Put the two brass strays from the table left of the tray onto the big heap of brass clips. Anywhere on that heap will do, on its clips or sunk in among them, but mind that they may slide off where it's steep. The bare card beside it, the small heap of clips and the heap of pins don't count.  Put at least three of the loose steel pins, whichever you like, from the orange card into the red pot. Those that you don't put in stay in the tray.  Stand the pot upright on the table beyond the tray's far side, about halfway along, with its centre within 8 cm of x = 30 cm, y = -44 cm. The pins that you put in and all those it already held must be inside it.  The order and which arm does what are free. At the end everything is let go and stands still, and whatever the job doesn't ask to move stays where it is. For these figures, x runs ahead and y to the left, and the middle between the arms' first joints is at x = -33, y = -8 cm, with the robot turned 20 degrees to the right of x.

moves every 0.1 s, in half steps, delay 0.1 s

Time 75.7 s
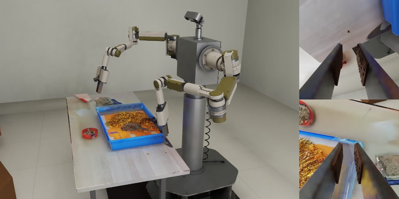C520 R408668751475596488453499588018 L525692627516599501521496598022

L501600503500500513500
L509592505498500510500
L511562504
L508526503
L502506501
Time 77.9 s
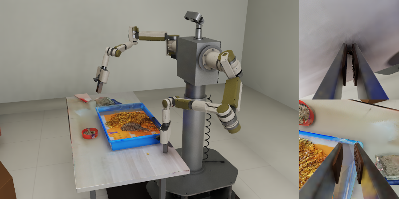C520 R408668751475596488453499588018 L525719628502600500521500598007

L497470501501500496494
L498470499
L496470499499500497494
L500472500499500496494
L497472501
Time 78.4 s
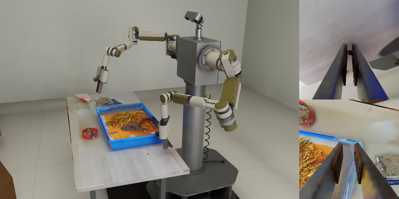C520 R408668751475596488453499588018 L525711628506600500521498598007

L498472499499500496494
L498472499
L497470501501500496494
L498470499
L498470499499500496494
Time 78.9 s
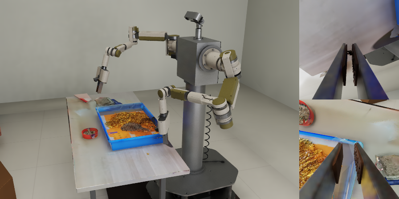C520 R408668751475596488453499588018 L525705628509600501521497598007

L499472497
L498472499499500497494
L498472499499500496494
L497472501
L498472499501500496494
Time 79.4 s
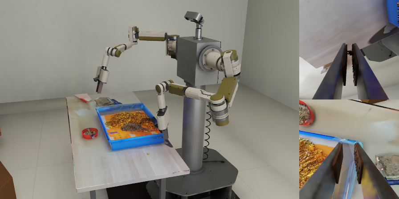C520 R408668751475596488453499588018 L525697628514599501521496598007

L498470499
L496470499499500496494
L498472499
L498484499
L498496499
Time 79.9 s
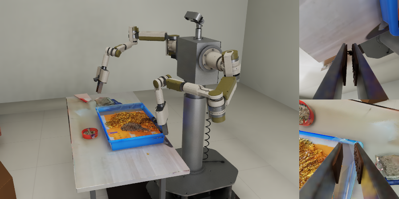C520 R408668751475596488453499588018 L525690628517599501521495598007

hold
hold
L494502504
L476508519
L451514540499500504494
L430520564497500508494
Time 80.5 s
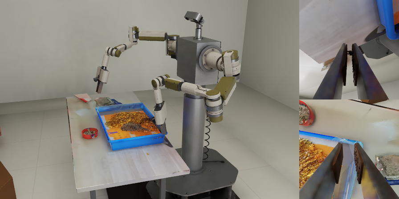C520 R408668751475596488453499588018 L519691632516599500521496598007

L417526589499500508494
L410528614499500508494
L409528633498500510494
L414526654500500511494
L424522668502500511495
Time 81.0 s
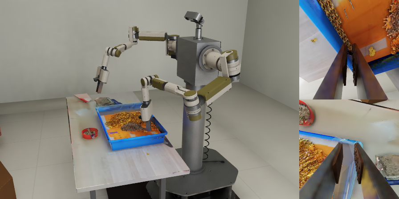C520 R408668751475596488453499588018 L496698661507600499519499598006

L438516677502500511495
L455510677502500511495
L470502670505500510495
L482498655505500508495
L492496629504500508495
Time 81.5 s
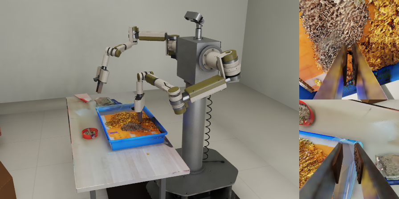C520 R408668751475596488453499588018 L484700700498600502518498598006

L499494597502500507495
L502494558
L502498524
L500500506
hold
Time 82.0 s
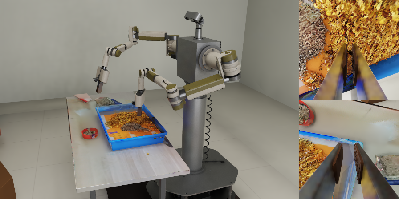C520 R408668751475596488453499588018 L483700718494600503518498598006

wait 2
L498510499
L500520500
L502522501
L500518500
L500516500
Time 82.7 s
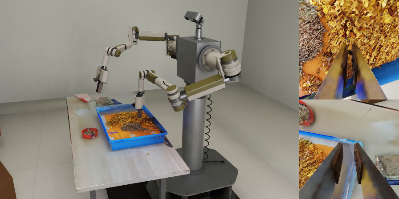C520 R408668751475596488453499588018 L483703717494600503517498599006

L502516501
L502512501
L500506500500500500514
L500502500500500500513
L500500500500500500505
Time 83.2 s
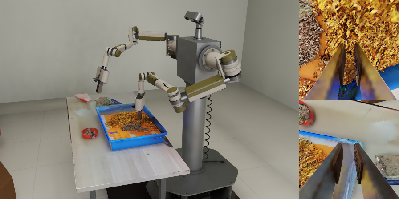C520 R408668751475596488453499588018 L483706717494600503517498599018

hold
hold
hold
L500488500500500500512
L500476500500500500512
L498470499
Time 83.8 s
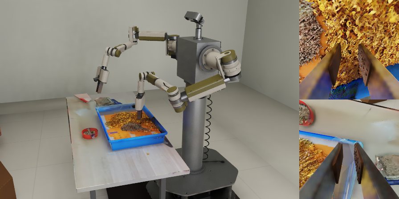C520 R408668751475596488453499588018 L483704718494600503517498598030

L498470499
L498482499
L498494499
hold
hold
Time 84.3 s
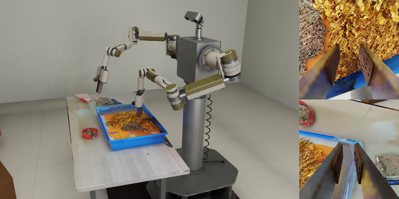C520 R408668751475596488453499588018 L483700718494600503517498598030

hold
L499500496500502500500
L497502480500506500500
L492502459498512499500
L488504438498518499500
L488504421498522499500
L489504402496526499500
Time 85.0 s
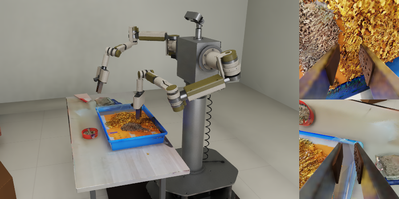C520 R408668751475596488453499588018 L482700708495600503528499596030

L491504390496528499500
L494502383496530499500
L499498374496534499500
L505494370496536499500
L510492367496536499500
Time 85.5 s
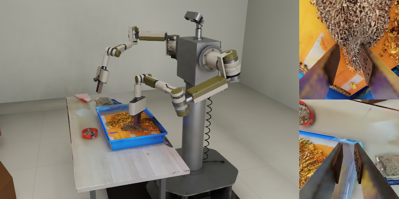C520 R408668751475596488453499588018 L481700675497600501559501581030

L517490370496536499500
L524486375496536499500
L528484381499536497500
L531484390499534497500
L534484400498532499500
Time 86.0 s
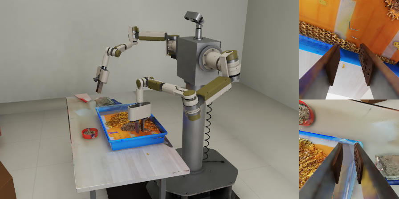C520 R408668751475596488453499588018 L487697647499600500582501557030

L537484411500530500500
L535484421501524498500
L532486435501520498500
L527488450500518500500
L519490464500514500500
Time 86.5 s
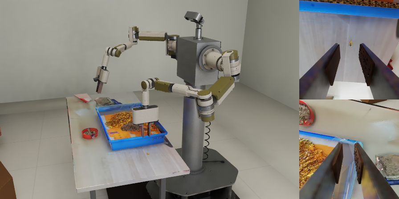C520 R408668751475596488453499588018 L497693626500600500594500533030

L512494479500508500500
L505498491
hold
hold
hold
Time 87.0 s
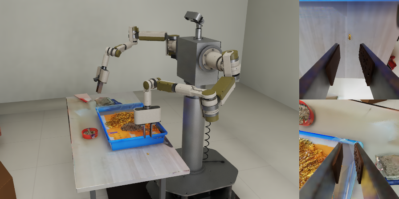C520 R408668751475596488453499588018 L498692624500600500595500530030

hold
L497540501
L496618505
L505636508
L512574509
L505518504
hold
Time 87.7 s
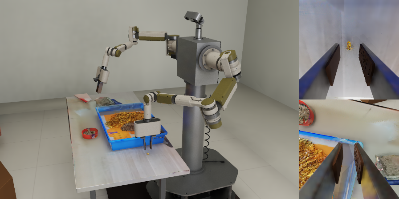C520 R408668751475596488453499588018 L498712625500600500595500530030

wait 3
L501512498
L501524498
L502528501
L502526501
L500526500
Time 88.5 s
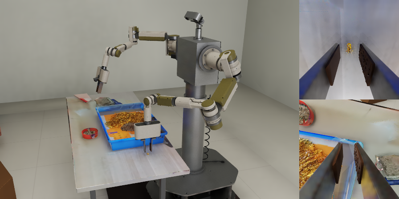C520 R408668751475596488453499588018 L498717624500600500595500530030

L500528500
L502518501
L502506501500500500470
L500500500500500500470
L500500500500498500489
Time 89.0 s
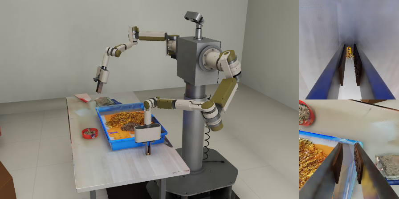C520 R408668751475596488453499588018 L498721624500600500595500530012

L500500500500500500489
L500500500500500500489
L500488500
L500476500
L498470499
L500470500
L500472500
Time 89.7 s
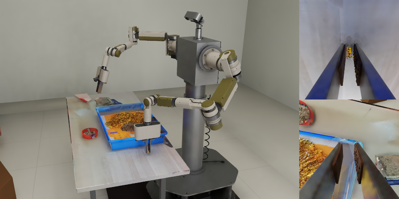C520 R408668751475596488453499588018 L498716625500600500595500530012

L498472499
L498472499
L498472499
L498470499
L500470500
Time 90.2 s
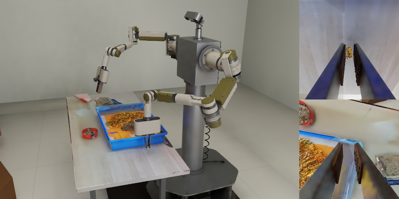C520 R408668751475596488453499588018 L498708625500600500595500530012

L499470497
L499472497
L498472499
L500472500
L498472499
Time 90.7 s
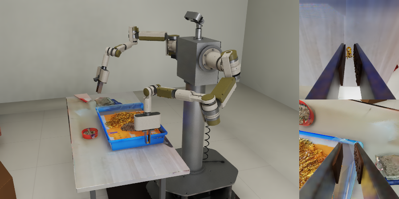C520 R408668751475596488453499588018 L498701625500600500595500530012

L498472499
L498470499
L500470500
L500470500
L499472497
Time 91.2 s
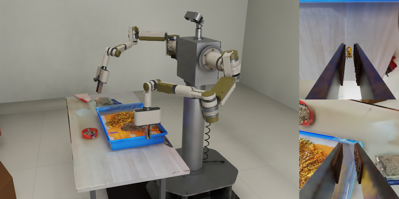C520 R408668751475596488453499588018 L498694625500600500595500530012

L498472499
L498484499
L498494499
hold
hold
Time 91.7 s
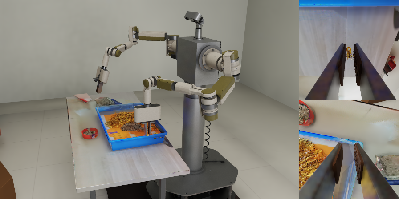C520 R408668751475596488453499588018 L498690625500600500595500530012

L495504507
L483510530
L467518562499500504490
L454528596500500506490
L449534628502500507490
L451534659504500508490
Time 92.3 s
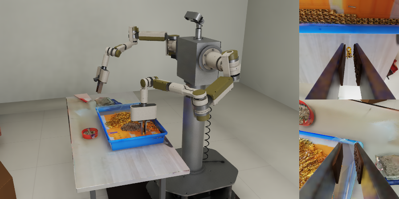C520 R408668751475596488453499588018 L489695643496600499595504532012

L456532684505502508490
L467528703507502511490
L482520713509500510490
L498510716512500509490
L508500707512500509490
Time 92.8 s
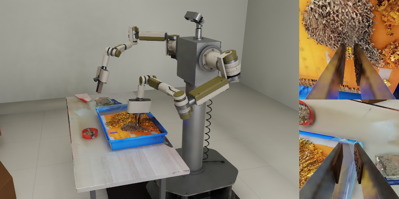C520 R408668751475596488453499588018 L480701694487599506594511534012

L516492689512500509490
L523486659512500507490
L522486621509500505490
L515490571
L509496529
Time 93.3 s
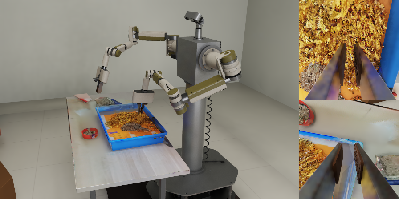C520 R408668751475596488453499588018 L484699728481597514593513535012

L502500505
hold
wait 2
L500510500
L500518500
L500520500
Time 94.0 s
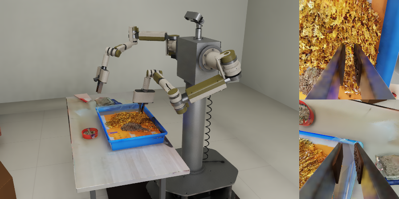C520 R408668751475596488453499588018 L485700730481597514593513535012

L500520500
L500518500
L500516500
L502512501
L502506501502500501514
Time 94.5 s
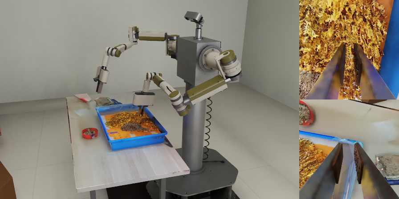C520 R408668751475596488453499588018 L485705730481597514593513535012

L500502500502500501512
L498500499500500500505
hold
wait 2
L500488500
L500476500
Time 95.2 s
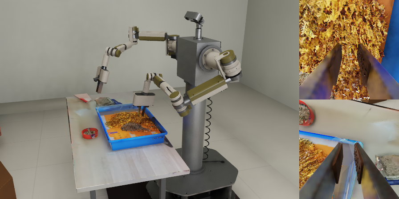C520 R408668751475596488453499588018 L484704730481597515593513535024

L498470499
L498470499
L500480500
L500494500
hold
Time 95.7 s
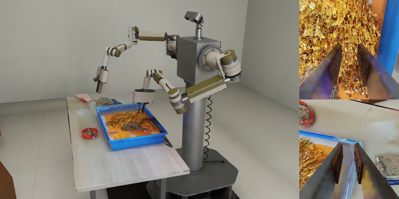C520 R408668751475596488453499588018 L484699730481597515593513535024

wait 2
L497498484499498497500
L489492443498488495500
L482482387495476492500
L478466337491466488500
L484446305491456488500
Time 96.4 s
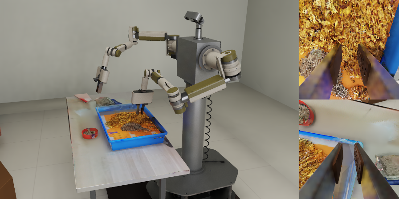C520 R408668751475596488453499588018 L483696714485598510588509546024

L495424290492450487500
L513406288494446487500
L532392301495444490500
L549388324497448490500
L560396354499454491500
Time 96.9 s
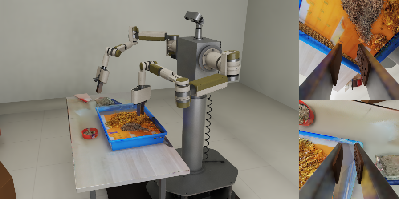C520 R408668751475596488453499588018 L488674663495600500558503581024

L561412386500460494500
L550432422501470496500
L531460456501484498500
L511484483500494500500
L501496496
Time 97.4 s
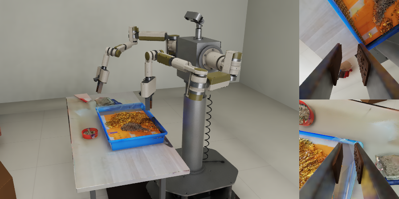C520 R408668751475596488453499588018 L500656641500600500534500594024

hold
hold
hold
hold
hold
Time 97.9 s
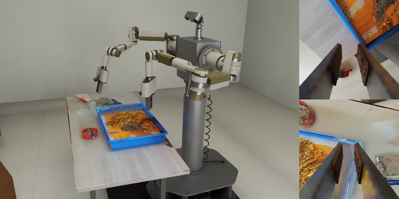C520 R408668751475596488453499588018 L500656641500600500534500594024

hold
hold
hold
hold
hold
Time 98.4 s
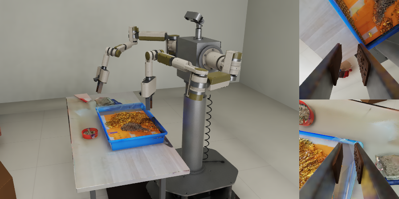C520 R408668751475596488453499588018 L500656641500600500534500594024

hold
hold
hold
hold
hold
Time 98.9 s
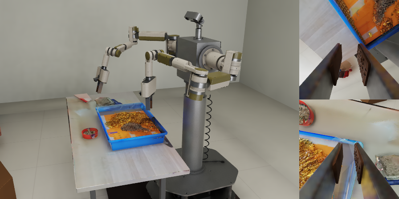C520 R408668751475596488453499588018 L500656641500600500534500594024

done
